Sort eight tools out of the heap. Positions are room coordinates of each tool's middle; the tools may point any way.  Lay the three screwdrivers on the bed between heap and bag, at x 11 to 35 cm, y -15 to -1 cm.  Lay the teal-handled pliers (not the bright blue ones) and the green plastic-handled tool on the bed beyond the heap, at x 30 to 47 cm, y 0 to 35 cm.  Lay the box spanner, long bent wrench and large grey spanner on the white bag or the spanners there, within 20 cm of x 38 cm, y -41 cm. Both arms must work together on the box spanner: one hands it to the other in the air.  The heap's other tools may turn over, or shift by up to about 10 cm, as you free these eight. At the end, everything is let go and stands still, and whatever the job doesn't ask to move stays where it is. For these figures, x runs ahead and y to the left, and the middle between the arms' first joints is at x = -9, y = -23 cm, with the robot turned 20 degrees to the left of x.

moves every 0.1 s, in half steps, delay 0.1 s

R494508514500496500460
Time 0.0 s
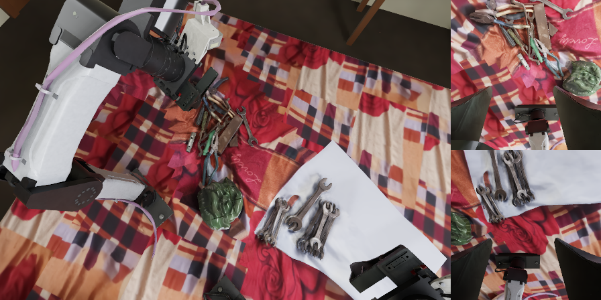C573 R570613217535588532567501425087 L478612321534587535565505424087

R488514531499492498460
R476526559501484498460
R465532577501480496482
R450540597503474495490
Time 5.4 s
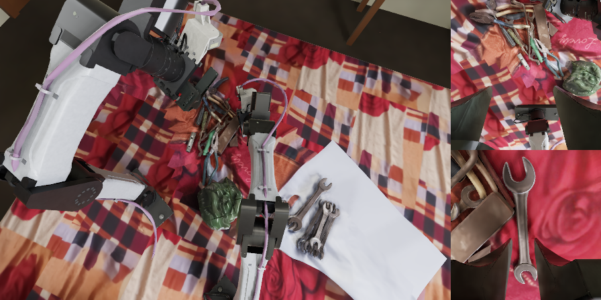C573 R524689331491582556597494524030 L478612321534588535565505424087

R497516503500500500470
R498516501498500501470
R497516497496500501487
R498516494496502501488
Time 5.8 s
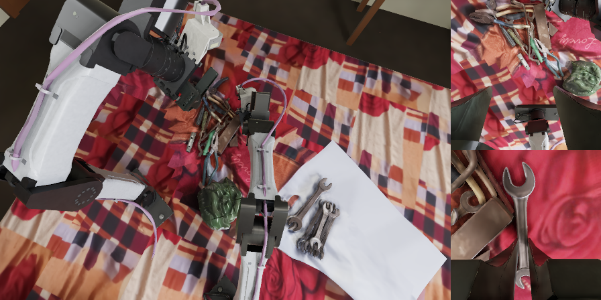C573 R524690333491581557597493524012 L478612321534588535565505424087

R498516494496502501488
R498516492496502501488
R498516492
R498516492
R498516492
R498516492
R498516492
R500516492
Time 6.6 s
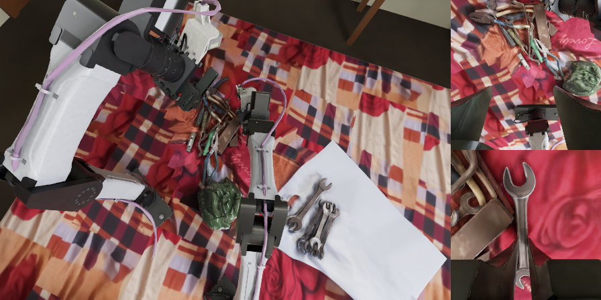C573 R524690333491581558597493524012 L478612321534588535565505424087

R500514492
R500514492
R499496496
R501478502
R501436504
R503396510
R529362491508508500490 L504514493500494500460
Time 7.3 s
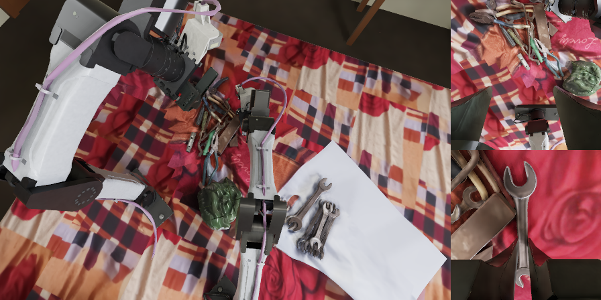C573 R523688330491586550597497523012 L478612321534588535565505424087

R553338474516518499490 L508528485498486501460
R589356434518530497490 L514548469498472501460
R622358405522542496490 L518556455500462500478
R644372388521550494490 L522576441500446500485
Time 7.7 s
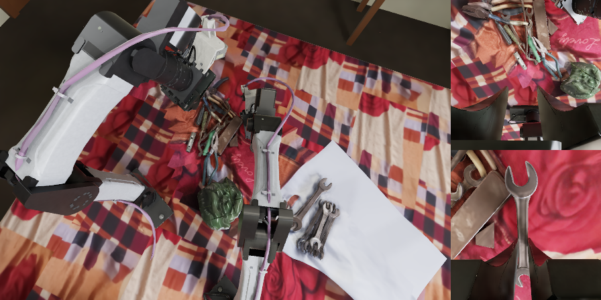C573 R530681320494587549599499514012 L481622316529589534570504429029

R644394380517552495490 L523592437500432500500
R637416380515550493490 L524606434498420499500
R631424379515550493490 L525610436499414498500
R631424379517550493490 L528608439501410496500
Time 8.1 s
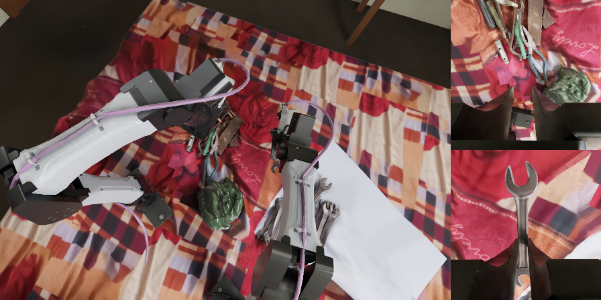C573 R549677300505587550600499491012 L486639304517592536584506446026

R633418379516550491490 L533608442502410493500
R635418380516548489490 L532604455504418493500
R633422381516548489490 L529598464504426493500
R633428379515546487490 L521584481504442493500
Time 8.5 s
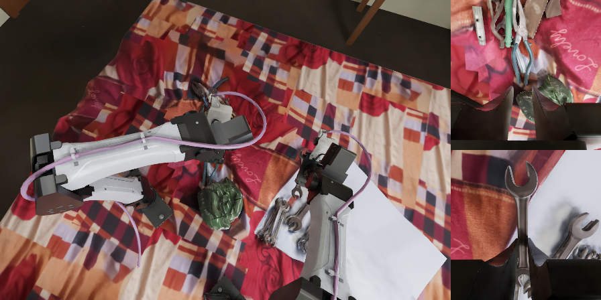C573 R571676276518587546593500462012 L491660292500592538598507484026

R630430376515546487490 L517576493504454493500
R630432376512546486490 L507564504505470494500
R629432374512546486490 L503556511506482498500
R629432374512546486490 L498542515504490501500
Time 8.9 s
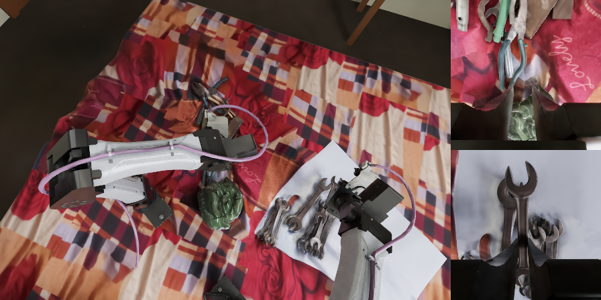C573 R591675254530587539579501439012 L494672291496592538600503502026

R627434372510544484490 L496534516504494501500
R625438375510544484490 L496524514
R627444379510542484490 L496518514
R605480412510532484490 L494514514
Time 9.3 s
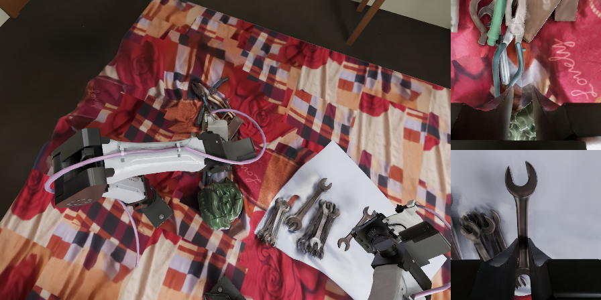C573 R606675233539587532563500423012 L494676291496592538600503503026

R579522443508520485490 L496512514
R543540475505508490490 L495508512
R511544488 L495506512
R508526493 L495504512
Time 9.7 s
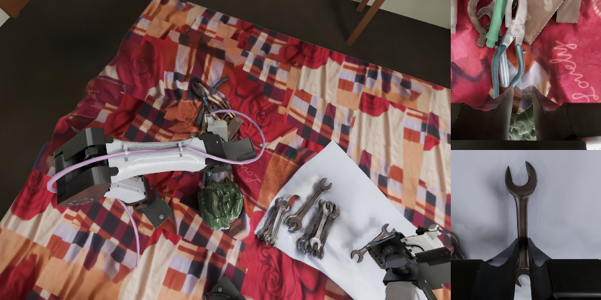C573 R617684224546584529554500416012 L494678291496592538600503503026

R513506496503502495490 L495502512
R511504495 L495502512
R506508492 L495502512
R503508491 L497502509
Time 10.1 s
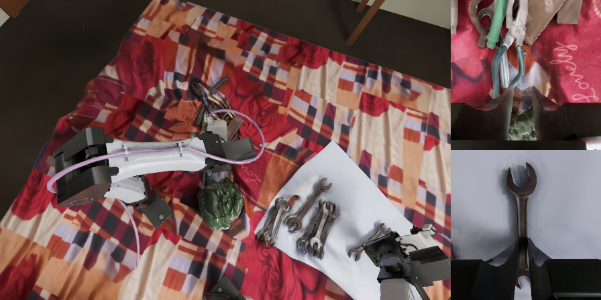C573 R618685225548583530554500416012 L494678292496592539600503504026

R502506491 L497500505
R501506489
R501506489
R501506489
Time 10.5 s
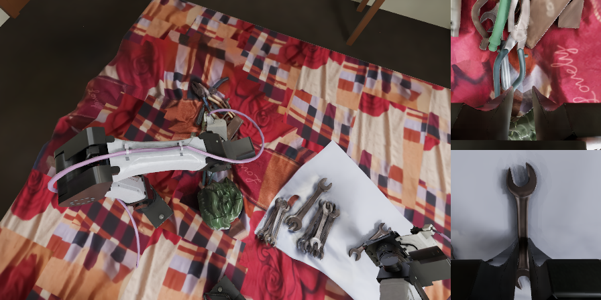C573 R618685225548582530554500416012 L493678293495592540600503504026

R501506489
R501506489
R503506489
R501502489 L499510504
R501498489 L498522507
R501498489500500500521 L495530510
R503498489500502500521 L492532509499500504500
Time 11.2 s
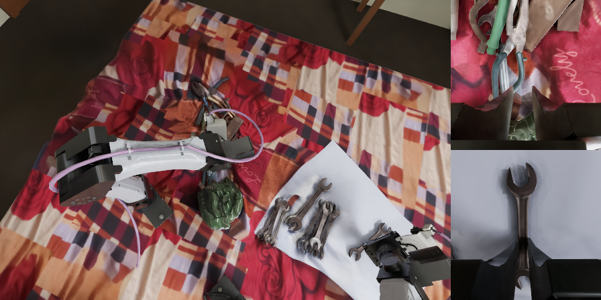C573 R618685225548582530554500416013 L493680294496591540600503505026

R506480492500500500517 L494530508
R513464488 L496528507
R512428486 L498526507
R517394487498504494500 L498526507
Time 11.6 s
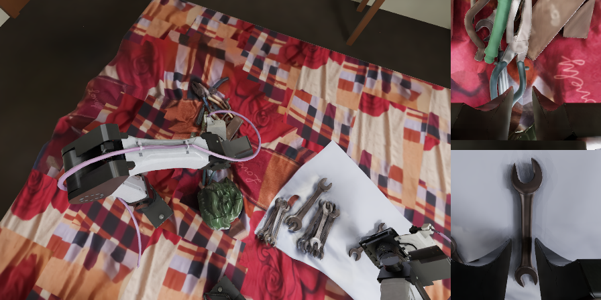C573 R615685225542585530554503416032 L493686296495591540600504505026

R512358463497504490500 L500526506
R507328439497502489500 L500526506
R497332413496502487500 L500522506
R498350402497500484500 L499518504
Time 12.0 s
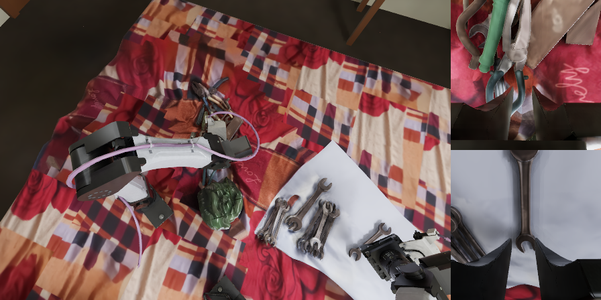C573 R609674217533591525552504415032 L493690297494591540600504505026

R491384415496496487500 L499510502498500501474
R491406429497494489500 L500504500498500501474
R501416454500492485500 L501502498498500501489
R509418466501494481500 L501502498498500499489
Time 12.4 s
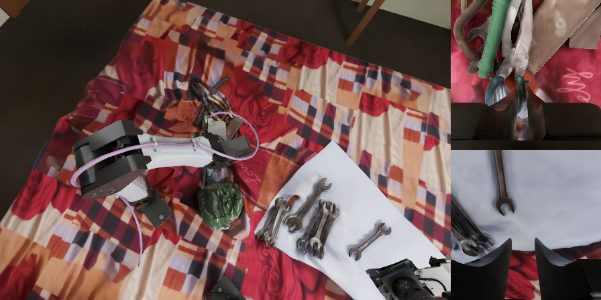C573 R604668205528594520551504414032 L493691298494591540600505505012

R516420476502494479500 L501502498498500499489
R515424481502496479500
R519428486504496478500
R517430489504496480500
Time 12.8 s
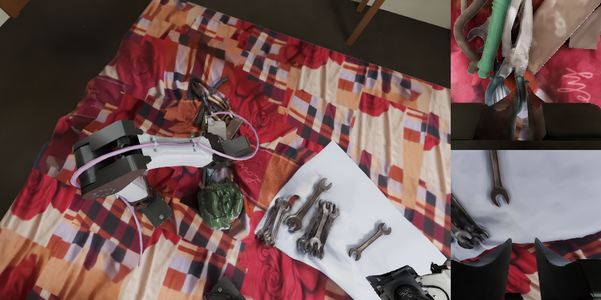C573 R603666202527594520552503415032 L493691298494591540600505505012

R518430490504498480500
R519432492504498480500
R521430492504498478500
R521430494504498478500
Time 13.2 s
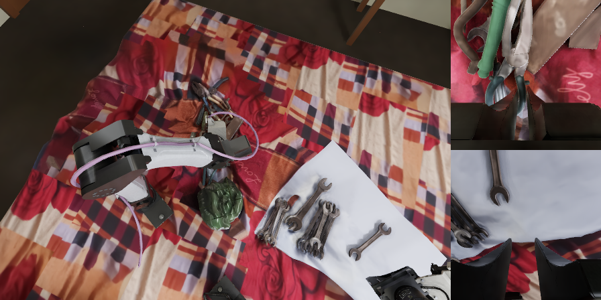C573 R603665202527594520552503415032 L493691298494591540600505505012

R517440495503498482500
R510462497503498489500
R501488498
hold
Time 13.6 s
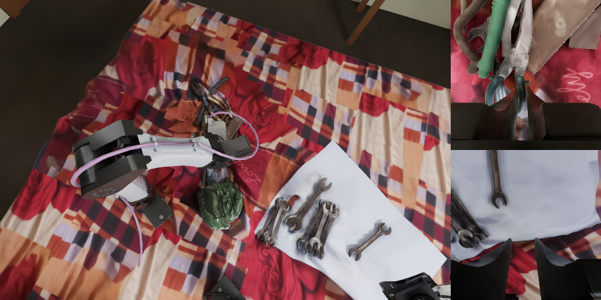C573 R605657201535591522553500415032 L493691298494591540600505505012

R498504501
R498504501
R498504501
R498504501
R498504501
R498504501
hold
R498504501
R498504501
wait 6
L506486507496504493490
L510470514492506486490
L513436515490508482490
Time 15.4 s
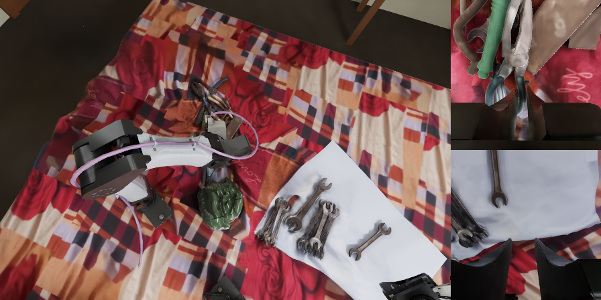C573 R605657201535591522553500416032 L493691298495592539600504504012

L514402512494510481490
L538366522499514484490
L572340537504516480490
L618370567508524479490
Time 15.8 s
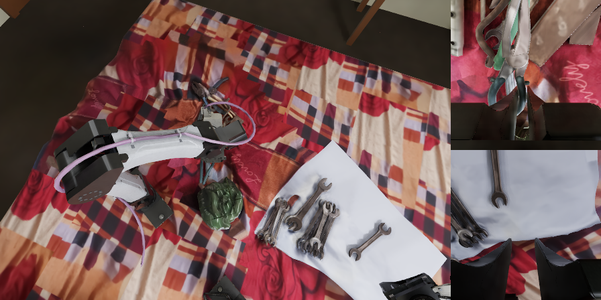C573 R605657201535591522553500416032 L491680300496595532600503501012

L640410585507530481490
L647458594503536491490
L642480591501540496490
L644478591500542494490
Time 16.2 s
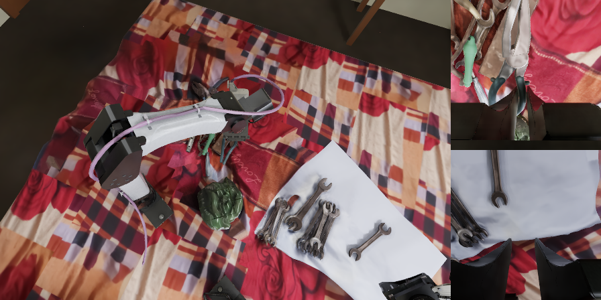C573 R605657201535591522553500416032 L515670316507594532599497487012

L650470591502542491490
L648480589503542491490
L645494586505540488490
L601530558503530491490
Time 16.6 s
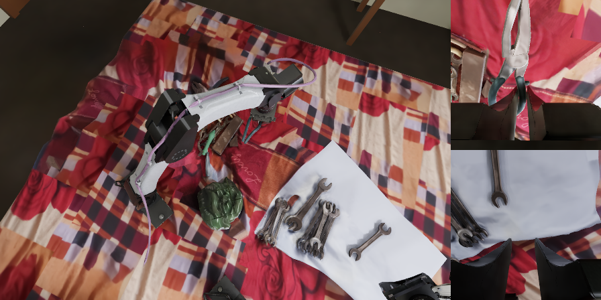C573 R605657201535591522553500416032 L539673332514595529595496469012

L562558532503522491490
L530552510502514493490
L517538501503508495490
L507528494
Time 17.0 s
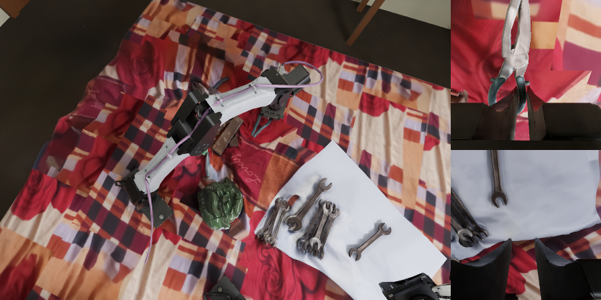C573 R605657201535591522553500416032 L545684336519594529592493461012

L505522494
L507512496
L507506496
L507502496
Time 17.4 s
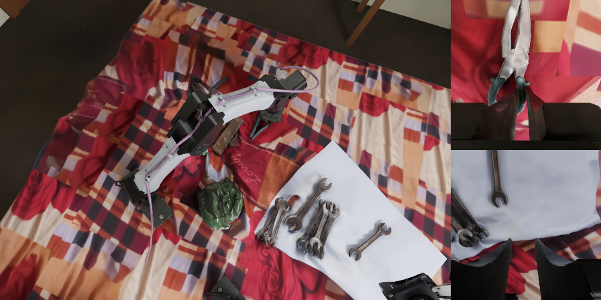C573 R605657201535591522553500416032 L545688336519594528592494461012

L507502496
L507502496
L507502496
L507502496
L507502496
L507502496
L507502496
L507500496
L507498496
L507498496499500498514
L508498498499500498514
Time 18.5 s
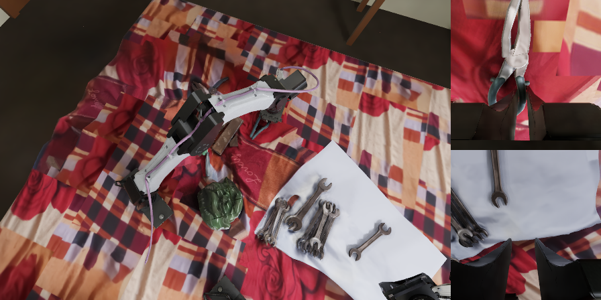C573 R605657201535591522553500415032 L545688336519594528591493460013

L508498498499500498512
L508498498
L508498498
L508498498
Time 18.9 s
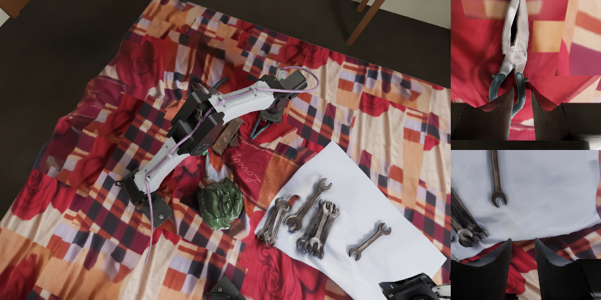C573 R605657201535591522553500415032 L545688336519594528591493460024

L511482501
L513466502
L506434500
L501406496503500495500
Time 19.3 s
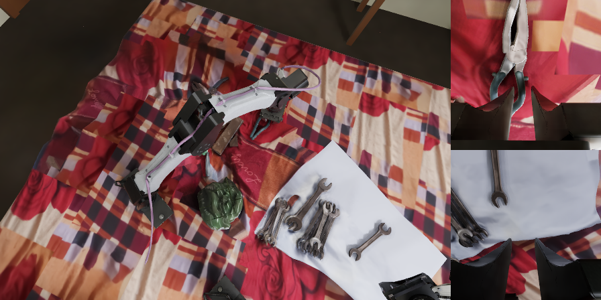C573 R605657201535591522553500415032 L545685336517595527592495460024

L457406475507500496500
L421406459512500492500
L383410443515498493500
L370418441517498495500
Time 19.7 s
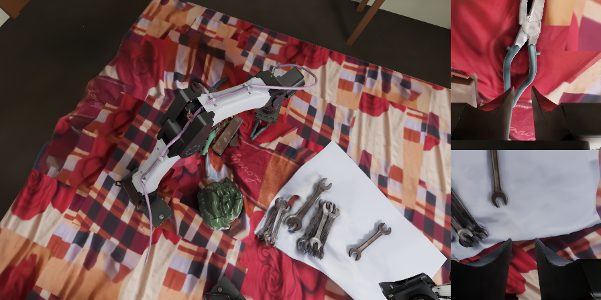C573 R605657201535591522553500415032 L534677329517595528592495460024

L361440439518498499500
L354458439518498503500
L353464440516498504500
L355464441518498503500
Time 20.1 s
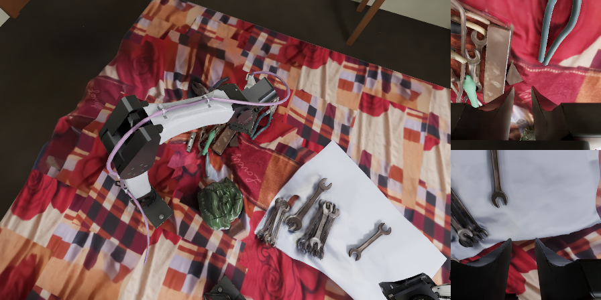C573 R605657201535591522553500415032 L510671317515593533592499461024

L366468448519498501500
L374474454517498501500
L397496468515498502500
L413516480513498502500
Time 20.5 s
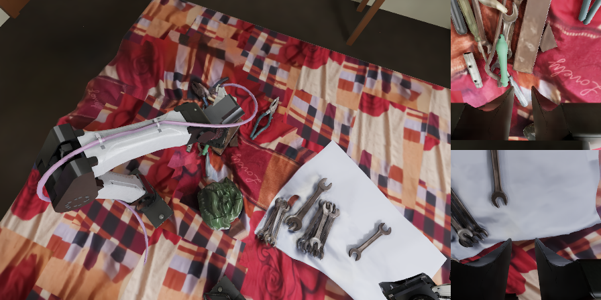C573 R605657201535591522553500415032 L490668308515591539593501462024

L444536496509500503500
L471544507507500504500
L486538510505502503500
L486536508
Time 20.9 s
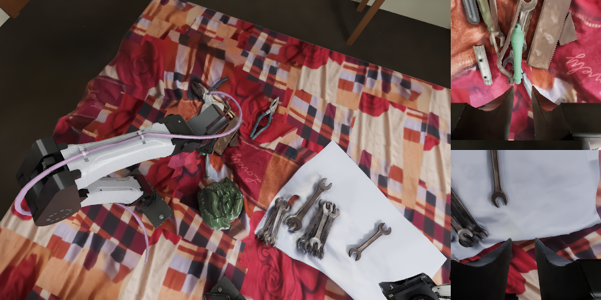C573 R605657201535591522553500415032 L485674308516589542593501463024

L485530505
L489524503
L488518502
L490514501
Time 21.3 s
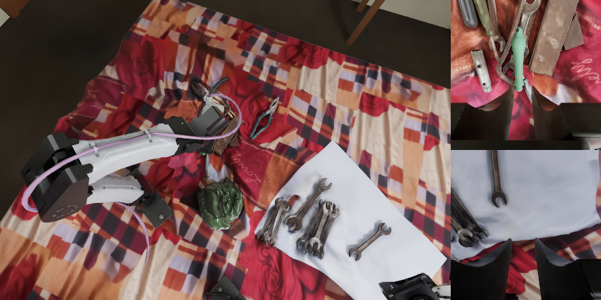C573 R605657201535591522553500415032 L485678309515589542593502462024

L489510499
L489506497
L489506497
L489504497
